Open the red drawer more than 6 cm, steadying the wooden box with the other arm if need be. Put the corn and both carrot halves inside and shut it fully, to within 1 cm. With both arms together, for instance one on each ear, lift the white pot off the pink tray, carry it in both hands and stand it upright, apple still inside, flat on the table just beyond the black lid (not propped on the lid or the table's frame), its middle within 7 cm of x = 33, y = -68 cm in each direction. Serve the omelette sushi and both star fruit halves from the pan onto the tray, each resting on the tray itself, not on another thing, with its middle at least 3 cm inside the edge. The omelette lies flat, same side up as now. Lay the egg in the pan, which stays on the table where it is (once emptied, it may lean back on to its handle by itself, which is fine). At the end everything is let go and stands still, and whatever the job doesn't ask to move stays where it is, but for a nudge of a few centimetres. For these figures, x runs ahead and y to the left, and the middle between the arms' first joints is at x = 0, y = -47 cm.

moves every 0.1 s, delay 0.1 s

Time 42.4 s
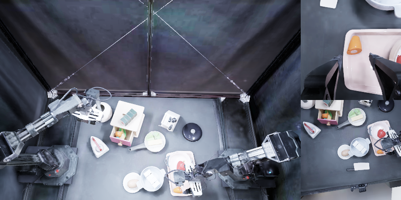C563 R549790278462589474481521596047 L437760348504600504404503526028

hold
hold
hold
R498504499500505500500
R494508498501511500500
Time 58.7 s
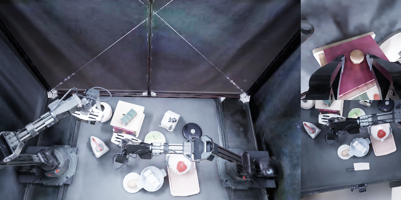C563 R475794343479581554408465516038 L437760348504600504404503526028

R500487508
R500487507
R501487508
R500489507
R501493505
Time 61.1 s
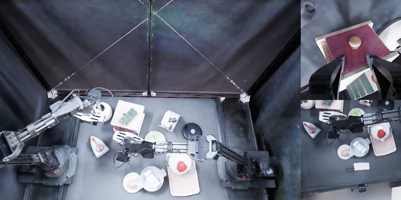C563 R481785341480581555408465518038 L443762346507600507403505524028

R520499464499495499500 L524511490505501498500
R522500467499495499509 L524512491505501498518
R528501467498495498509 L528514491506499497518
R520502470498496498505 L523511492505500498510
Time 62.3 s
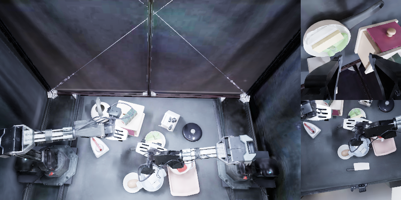C563 R509780327480583553406468514046 L470772337518595527403511523045

R525507474499496497500 L525506494506500497500
R526509473499495497500 L527506491507501496500
R532510473498495496500 L532507492508500495500
R525509476498496497500 L525505493506501496500
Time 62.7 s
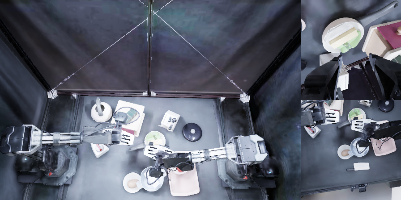C563 R519780323480583552405470512046 L480776334521591535404514523045

R527510476498496497500 L526505491507502496500
R534512474498496496500 L531506491508500496500
R526512476499496496500 L526504492506501496500
R528512476499496496500 L527504490507501496500
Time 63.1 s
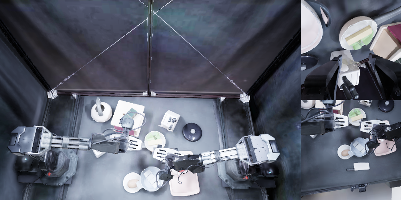C563 R529779320480584551405471511046 L489779331525588541404516524045

R535513477499496496500 L532505491508500495500
R528512479499496496500 L525504493506501497500
R529513479499496495500 L527504490507501496500
R535514478499496495500 L531504490508500495500
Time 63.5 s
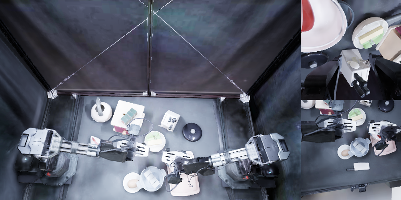C563 R538780317480584550404472510046 L498781328528584547405518524045

R528514479499496496500 L525502492506501496500
R530515479499496495500 L527502490507502496500
R536516479499496494500 L532503490508500495500
R529514481499496495500 L525501492506500496500
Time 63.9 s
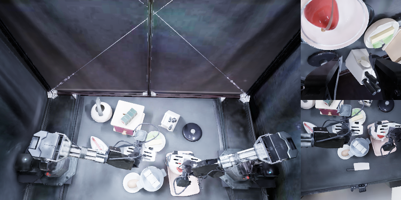C563 R549781313481585549404473508046 L508784326531579553405521524045

R531516481499496495500 L526501490507501496500
R536518480499497494500 L531502489508500495500
R529516482499496494500 L525501492506500496500
R528517483500496494500 L524501491506501496500
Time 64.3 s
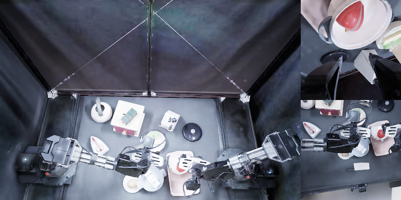C563 R558782309481586547403475507046 L517787322534574559406523526045

R527518485500497495500 L524501492506501496500
R527517484500497495500 L524502493506500496500
R520515487501497495500 L517499494505500497500
R513513490501498495500 L515498494504500497500
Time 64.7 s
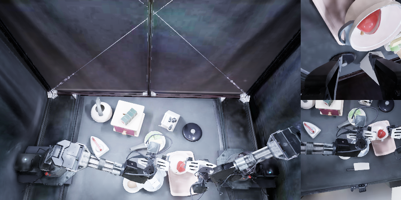C563 R564784307481586547403475506046 L524790320536569563407524527045

R509512492501498495500 L514497495503501497500
R507511493501498496500 L513497496502501498500
R507510493501498496500 L511496497
R507510493501497495500 L510495496502500498500
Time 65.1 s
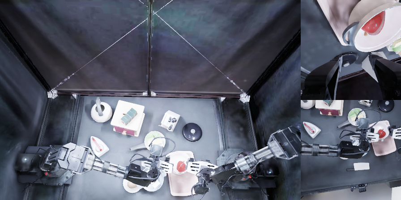C563 R565785306481586547403475507046 L528791319536568564407525527045

R506510493501497495500 L508495496
R504508495501498496500 L509494496502501498500
R503505497 L508494497
R502503499 L507494497
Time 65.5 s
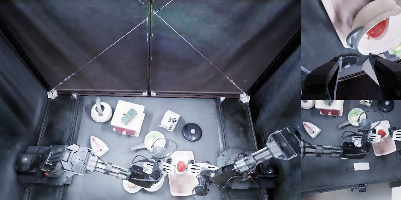C563 R566787305483587547402479504046 L530793318537567564407525527045

R502502500 L505493498
L504492498
L503490499
L503491499
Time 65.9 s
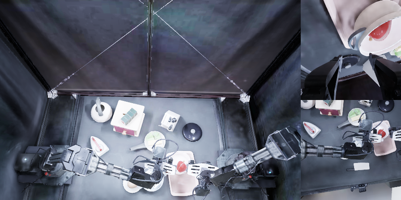C563 R567787305484587547402479504046 L531793318537567565407525527045

L502491499
L502492499
L502493499
L501495499
L500495500
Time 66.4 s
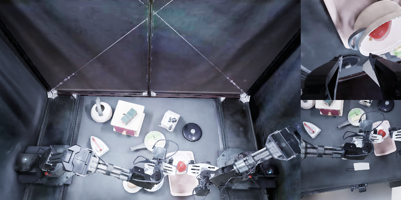C563 R567787305484587547402479504046 L531792318537566565407525528045

L500496501
L500496501
L500496500
L500497500
hold
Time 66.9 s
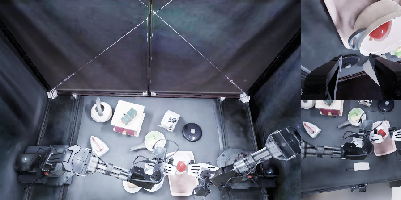C563 R567787305484587547402479504046 L531791318538566565407526528045

hold
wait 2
R498506501 L501509500
R496511501 L502515500501500500500
R496510502 L502516501
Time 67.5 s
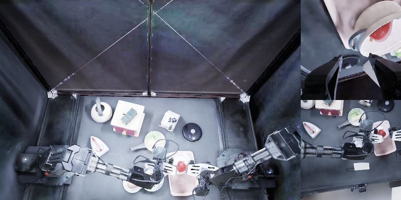C563 R566789304484587547402480504046 L532790318539565565408527528045

R497509502 L501520501
R498508504 L501523501
R497508504 L501522501
R499506503 L500517501
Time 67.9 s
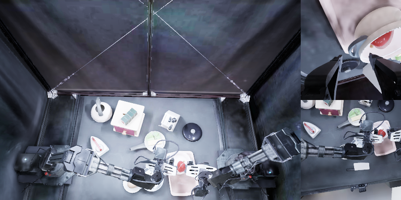C563 R565792305483587547402480503046 L533794318539565565408527529045

R499505503 L500516500
R498505503 L501516501
R498506503 L501518501
R499506504 L502517501
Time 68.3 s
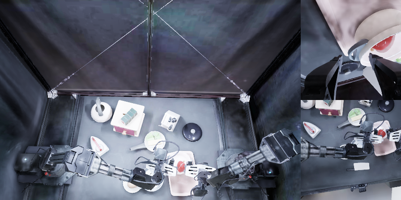C563 R565794305483587547402480503046 L533796317539565565408526529045

R499505503 L502515502
R499503503 L501512502
R500501503 L500510501
R500500503 L500509503
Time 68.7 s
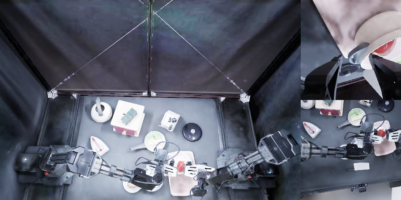C563 R565795305483587547402480503046 L533798317539565565408526529045

R500500502 L500509501
R500500502 L500509502
R501500502 L500508502
R500500501500500500460 L500505501500499501460
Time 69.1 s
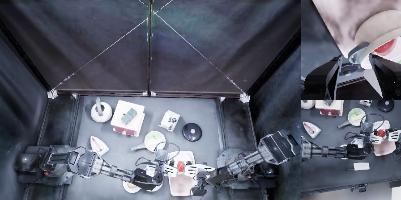C563 R565795305484587547402480504046 L534800317539565565408526529045

R500500501500499499460 L500502502500499500460
R499500500500499500469 L499500502500499500469
R498499500500500500475 L500499501500500500476
R498499500500499500476 L500499500500500500476
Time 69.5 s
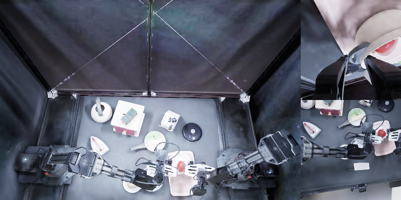C563 R565795306484587547402480504026 L533800318538565566407525528024

R498499500500500500476 L501499501500500500476
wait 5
R500490500 L500490501
R501481500 L501481501
R500473501 L502472501
R500470502 L500468502
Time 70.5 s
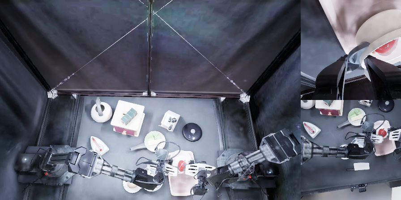C563 R566791306486587547402482504026 L534796318538565566407525528024

R500469504 L501466504
R501469505 L501466506
R502469507 L502467507
R503470508 L503468508
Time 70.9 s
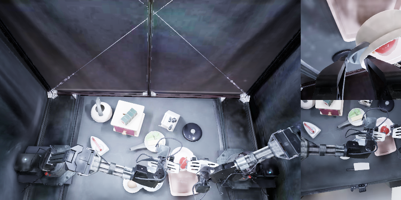C563 R567781308486587548402482504026 L535786320537565566407525528024

R503471511 L504468511
R503471511 L504469513
R504473514 L504471515
R504473515 L505471516
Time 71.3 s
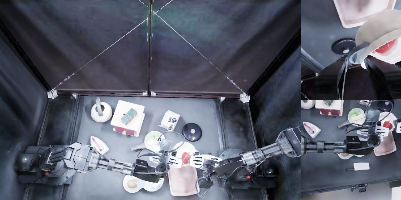C563 R569772313486587547402482504026 L537777325537565566407525528024

R505475516 L506472518499501499490
R505477517499501502490 L506474519
R505479518500502502490 L506475521499502499490
R505480519500502502490 L506477522
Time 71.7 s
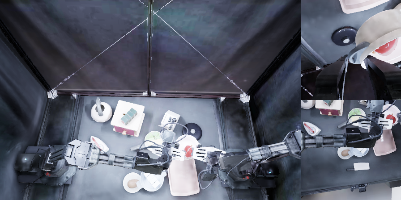C563 R571764320486587548402482505026 L540770332538565566408525529024

R505482520500503502490 L506479524499503499490
R505483522499503502490 L506480526499503499490
R505485523499503502490 L507482527499503499490
R505487523500503501490 L506484527500503499490
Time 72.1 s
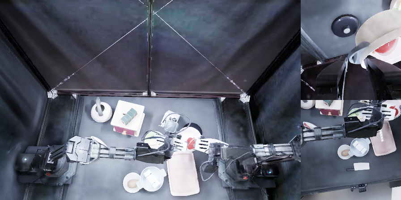C563 R573759328487587548402481508026 L542764341540565564409525532024

R505490523500504501490 L506487529500503499490
R505492523499504501490 L507490528500503499490
R504494524499504501490 L507492530499503499490
R504495525499505501490 L506492530499504499490
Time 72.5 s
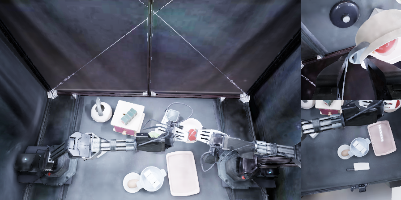C563 R575755337488587549403480511026 L545760351543565562410524536024

R502496525499505501490 L505495532500504499490
R502498525499505500490 L505496532500504499490
R501500525499505500490 L504497532500504499490
R500501526499505501490 L503499532499504499490
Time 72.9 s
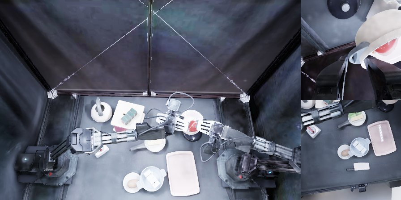C563 R576754346491587549403480517026 L546759362546565560412525541024

R499503526499505501490 L502500531499504499490
R498504526500505501490 L502501532500504499490
R498506525499505500490 L501503531500504499490
R497506525499505501490 L501504531500503499490
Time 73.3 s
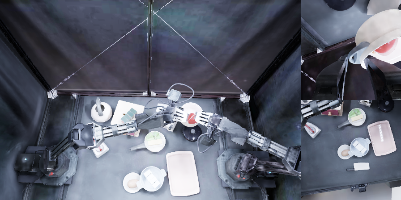C563 R576755356493587550404480522026 L547760373549565558414524546024

R497508525499504501490 L500505530500503499490
R496509525500504501490 L500506530499503499490
R496510525500504501490 L499507529500504499490
R495511524500504501490 L499508529500503498490
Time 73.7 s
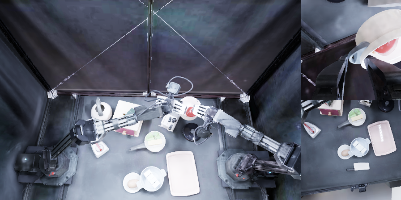C563 R575759365495587549406480527026 L547763384551566555416524549024

R495513523500503500490 L499511528500503498490
R496515522499503500490 L499511527
R496516521 L499513525499502499490
R495517520500502501490 L498515524
